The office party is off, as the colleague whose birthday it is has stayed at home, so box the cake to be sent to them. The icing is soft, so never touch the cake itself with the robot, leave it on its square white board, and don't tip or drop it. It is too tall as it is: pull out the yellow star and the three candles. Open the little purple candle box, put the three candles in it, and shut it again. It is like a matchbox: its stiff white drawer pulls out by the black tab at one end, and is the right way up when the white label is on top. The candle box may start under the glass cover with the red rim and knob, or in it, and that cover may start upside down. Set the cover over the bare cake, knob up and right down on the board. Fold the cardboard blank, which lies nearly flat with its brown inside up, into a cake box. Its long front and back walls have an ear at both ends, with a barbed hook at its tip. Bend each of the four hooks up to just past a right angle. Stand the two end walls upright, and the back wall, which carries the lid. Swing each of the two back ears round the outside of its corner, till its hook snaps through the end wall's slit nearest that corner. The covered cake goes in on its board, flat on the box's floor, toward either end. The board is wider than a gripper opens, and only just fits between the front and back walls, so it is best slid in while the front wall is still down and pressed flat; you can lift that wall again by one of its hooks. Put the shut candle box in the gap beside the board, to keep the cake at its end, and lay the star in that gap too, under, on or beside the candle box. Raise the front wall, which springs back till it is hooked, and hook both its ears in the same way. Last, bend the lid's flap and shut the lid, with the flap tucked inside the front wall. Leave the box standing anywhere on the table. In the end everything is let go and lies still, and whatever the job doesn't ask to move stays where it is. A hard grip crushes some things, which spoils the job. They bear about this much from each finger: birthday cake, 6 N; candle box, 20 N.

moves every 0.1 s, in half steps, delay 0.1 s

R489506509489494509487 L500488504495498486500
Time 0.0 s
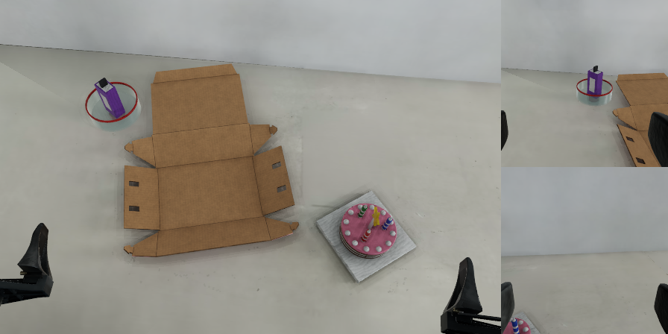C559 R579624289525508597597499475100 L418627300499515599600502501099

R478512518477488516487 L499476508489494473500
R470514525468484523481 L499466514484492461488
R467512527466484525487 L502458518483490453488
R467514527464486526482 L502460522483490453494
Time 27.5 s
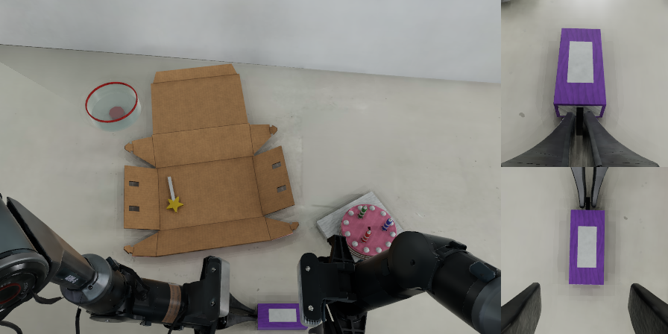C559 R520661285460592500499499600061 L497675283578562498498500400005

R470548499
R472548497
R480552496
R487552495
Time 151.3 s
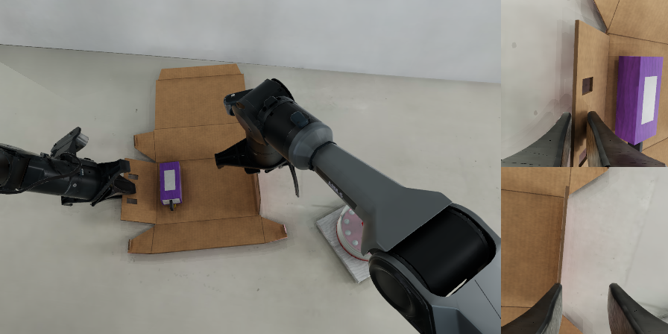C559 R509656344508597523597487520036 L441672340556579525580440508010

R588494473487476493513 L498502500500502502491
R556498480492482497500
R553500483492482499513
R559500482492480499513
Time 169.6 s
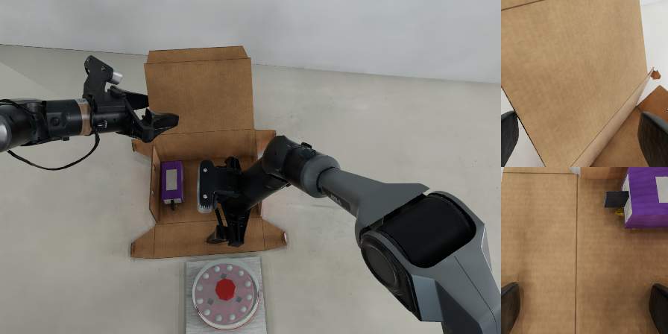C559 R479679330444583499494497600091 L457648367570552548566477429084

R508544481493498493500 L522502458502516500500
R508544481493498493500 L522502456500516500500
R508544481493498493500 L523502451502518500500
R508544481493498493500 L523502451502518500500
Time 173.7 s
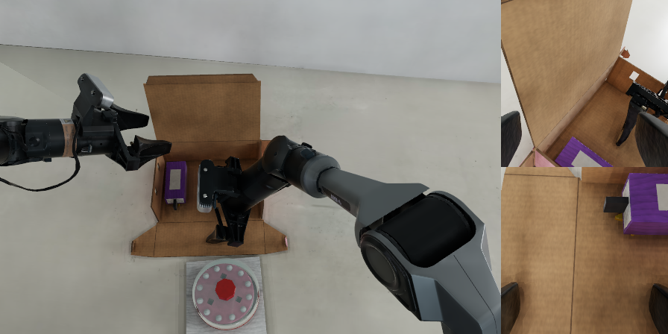C559 R479679330444583499495498600091 L456645352576552539555481419077

R508544481495496490500 L430510549512482515462
R508544481495496490500 L432526569514482519460
R508542481495496490500 L437534576514482521460
R508542481495498492500 L439534576514482519471
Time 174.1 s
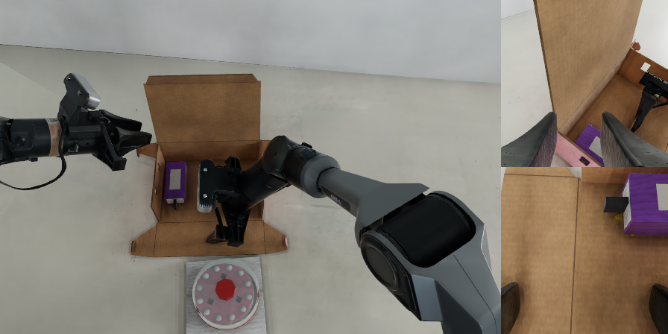C559 R479679330444583499495498600091 L450647354573554542557485419020

R508542481495498492500 L450522563512482515490
R508542481495496490500 L457518556510484515500
R508544481495496490500 L463518552509486513500
R508544481495496490500 L465518550509488513500
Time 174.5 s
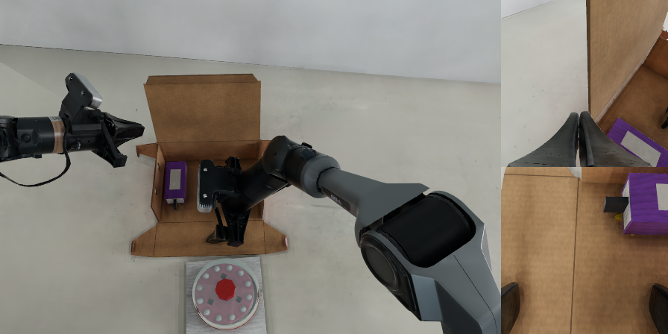C559 R479679330444583499495498600091 L447652359569557545560490420000

R508542481495496492500 L466518545507488511500
R508542481495496492500 L468514543507488511500
R508542481495496492500 L470512543507488511500
R508544481495496490500 L472512543507490511500
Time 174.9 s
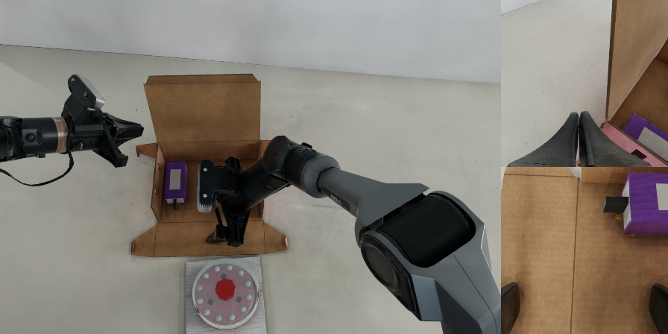C559 R479679330444583499495498600091 L446655362567558546560493421000

R508544481495496490500 L474512541507490511500
R508544481495496490500 L474508539507490509500
R508542481495496492500 L473504535507488509500
R508542481495496492500 L473498533505488508500
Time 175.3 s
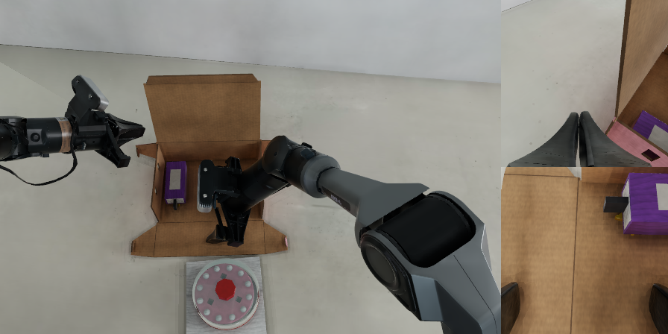C559 R479679330444583499495498600091 L446657363566559546560495420000

R508542481495496492500 L473498533505488508500
R508544481495496490500 L475496531505490506500
R508544481495496490500 L475496531505490508500
R508542481495496490500 L478498524505490506500
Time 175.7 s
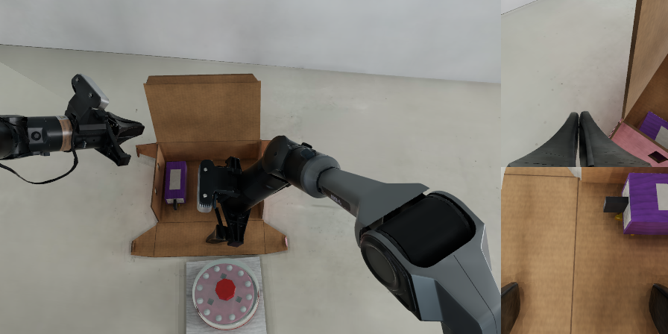C559 R479679330444583499495498600091 L445657365565559548561497421000

R508542481495496492500 L483500516502492504500
R508542481495496492500 L491500507
R508542481495496492500 L494500503
R508544481495496490500 L498500502
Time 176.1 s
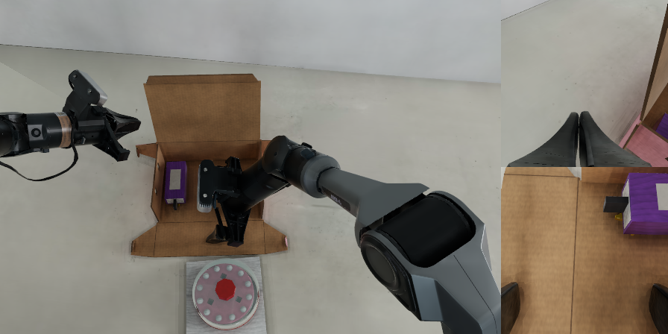C559 R479679330444583499495498600091 L443657367562560551564499423000

R508544481495496490500
R508542481495496490500 L508516499
R508542481495496492500 L516532496500502498500
R508542481495496492500 L522546494
R508542481495496492500 L527556487
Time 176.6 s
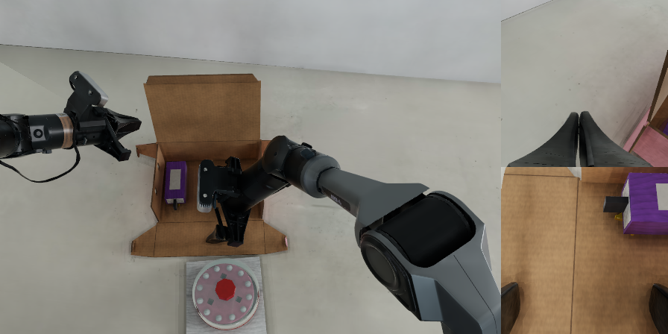C559 R479679330444583499495498600091 L443660368562559552565500424000

R508542481495496490500 L525542486
R508542481495496490500 L515524487
R508542481495496490500 L509510489
R508542481495496492500 L507506489
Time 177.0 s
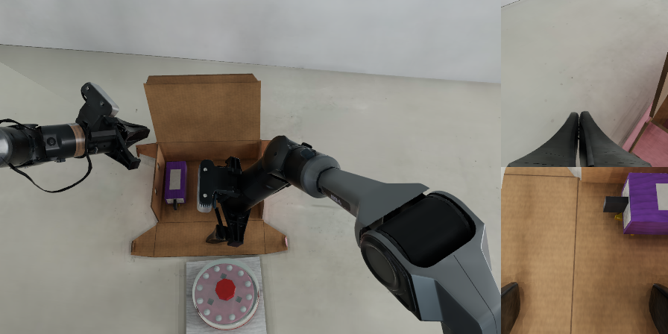C559 R479679330444583499495498600091 L446665368562559552564500423000

R508542481495496492500 L501508474
R508542481495496492500 L498512458
R508544481495496490500 L495506448
R508542481495496490500 L495496452
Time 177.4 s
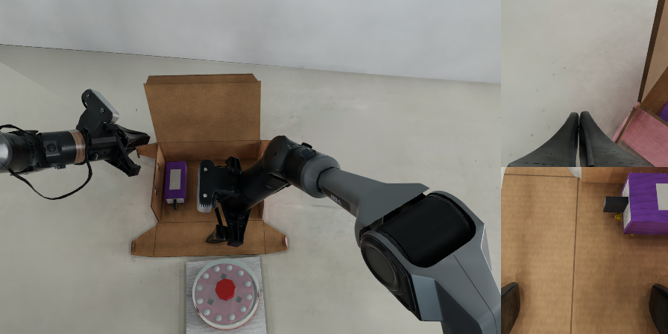C559 R479679330444583499495498600091 L446667364562560551564499423000

R508542481495496490500 L498492464
R508542481495496492500 L507492469
R508542481495496492500 L513490471
R508542481495496492500 L515490472
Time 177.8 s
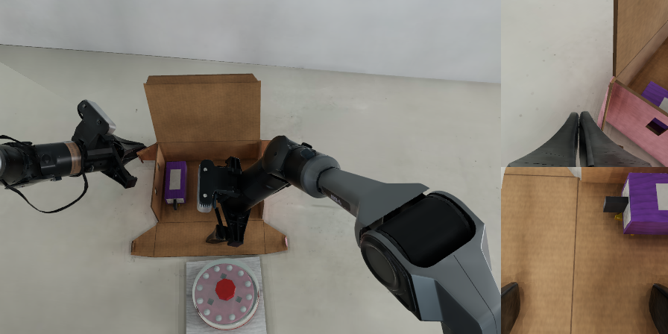C559 R479679330444583499495498600091 L445667359561561551565499424000

R508544481495496490500 L514490477
R508544481495496490500 L516492478
R508542481495496490500 L520492480502506498500
R508542481495496492500 L524492478502506498500
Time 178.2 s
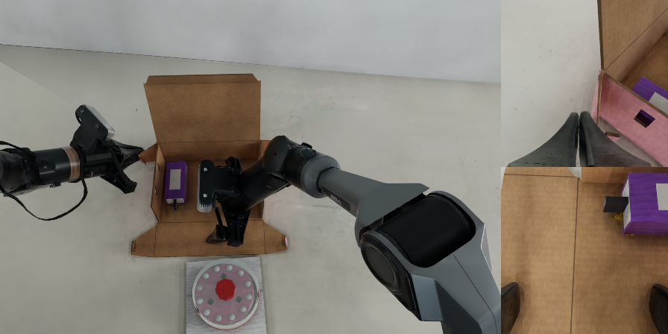C559 R479679330444583499495498600091 L445667356560561552565499424000

R508542481495496492500 L526492477502506498500
R508542481495496492500 L522492482
R508542481495496490500 L517492486
R508544481495496490500 L513494491
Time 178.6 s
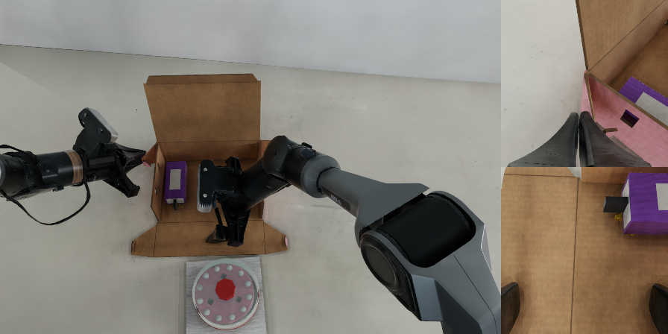C559 R479679330444583499495498600091 L447667355561561551565500424000

R508544481495496490500 L513494491
R508542481495496492500 L513494491
R508542481495496492500 L513494491
R508542481495496492500 L511494491
R508544481495496490500 L509494493
R508544481495496490500 L508496495
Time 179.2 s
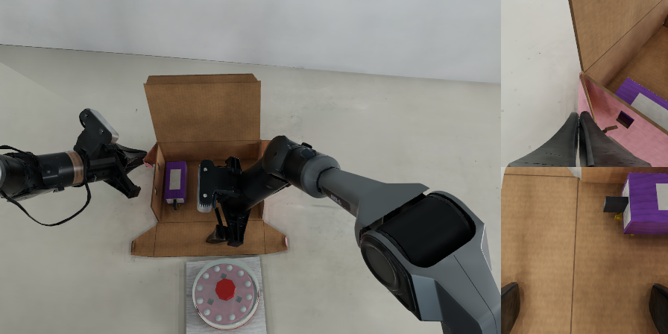C559 R479679330444583499495498600091 L447666354561561551565500424000

R508542481495496490500 L506498497
R508542481495496492500 L506498497
R508542481495496492500 L506498497
R508542481495496492500 L504498498
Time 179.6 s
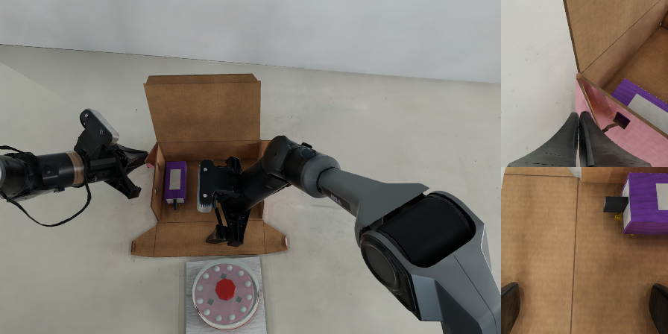C559 R479679330444583499495498600091 L448666354561560551564500423000

R508544481495496490500
R508544481495496490500
R508542481495496490500
R508542481495496492500
R508512481495496492500 L492480501
R508482481495496492500 L484462504
R508456481495496492500 L480454506498494500514
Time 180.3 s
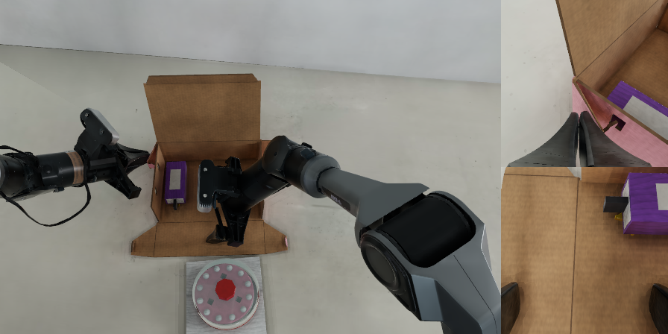C559 R479679330444583499495498600091 L448664353563560550563500422000

R506432483495496492500 L473454513498488502507
R501408490500500500479 L472466517499478506508
R500398500507502507479 L470480521499474510500
R502400504509504511488 L468490521497470512500
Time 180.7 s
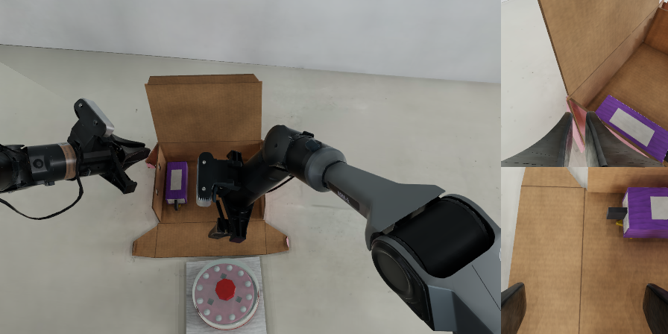C559 R480670329446584498495499600078 L449657352562559551563500422009

R513406511511506511486 L473494515495466511512
R522412518509510511487 L475494510495462511511
R526416522507512511493 L475492510495460511506
R533422529507514511487 L477492510493458511500
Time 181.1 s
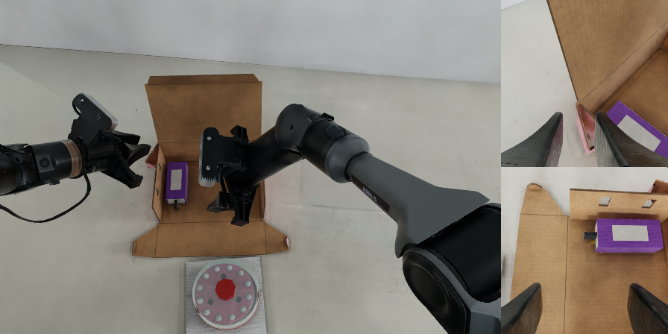C559 R482655333441581507499491600060 L449654353553562557571504430021

R538428535505516512488 L477490510493458509500
R540430540507516511494 L477490508493458509500
R543436548507516511475 L478492504491458507512
R545438554507518511475 L480494500488458505512
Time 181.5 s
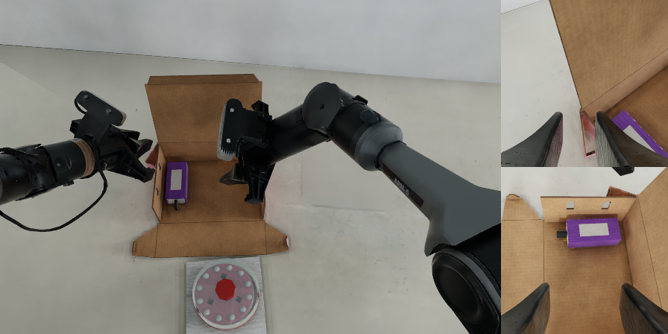C559 R488645340438577515508487599042 L450651353541565564581506442024

R546442556507518511487 L482496498486458505506
R550454557505518510475 L484502498484458504512
R552464561503518510476 L486506499482460504512
R552472561501518510489 L486504503482460502506
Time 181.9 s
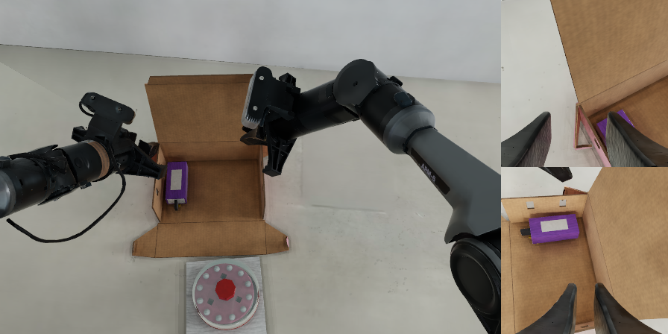C559 R497638350437573526520483597006 L452650351528570565590505456040

R550496561497518508500 L486506503482462502500
R548516562495516507500 L484510504482462502500
R546526560493516507500 L482516504480464502500
R539542552488514505500 L480520504478462504500
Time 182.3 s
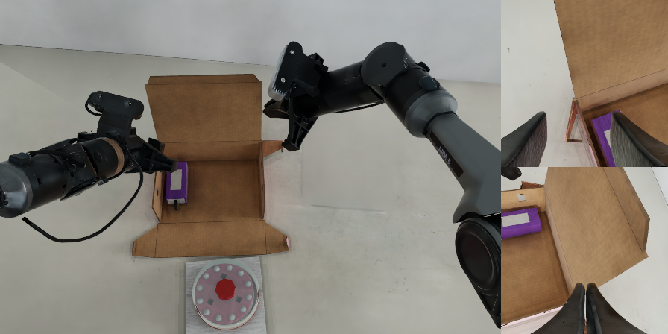C559 R506638361437570533530483594000 L453650350519575563595503469043

R531554545486512505500 L480522502478464504500
R524560538486508505500 L480522502480466504500
R514544523488506505500 L480518502484472502500
R505538514488502505500 L478514502486474501500
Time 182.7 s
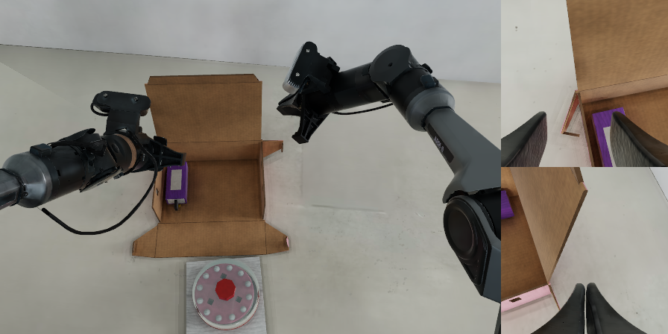C559 R512647369438571533537490592000 L454653350510580559598502482043

R499532506490500503500 L480512502486476501500
R494532503490500503500 L480512502486478501500
R496530500490500503500 L482512502488480503500
R496524500492502503500 L480512502490482503500
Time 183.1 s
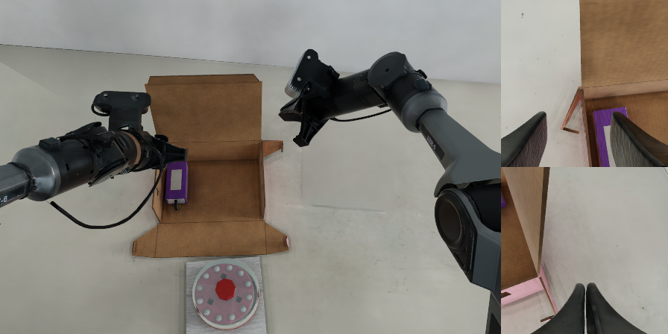C559 R513653370438572530538494592000 L454654350506583555599500490043

R496518500492502503500 L482510502490484503500
R498516502494502503500 L480508502490484503500
R498514502494500503500 L482508502490484503500
R498514502494500503500 L482510502490486503500
